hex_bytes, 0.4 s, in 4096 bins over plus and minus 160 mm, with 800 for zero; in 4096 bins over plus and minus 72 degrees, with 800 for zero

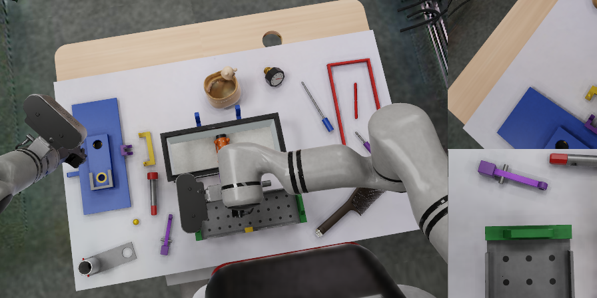R 22 908 61, 0 100 0, -17 0 99, 3. L -294 813 163, 3 93 38, 71 24 -66, 15. Camera 984, 0 98 18, 100 0 0

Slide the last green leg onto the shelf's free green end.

7FB7FB88E800800800FFF800800800800800800C8F
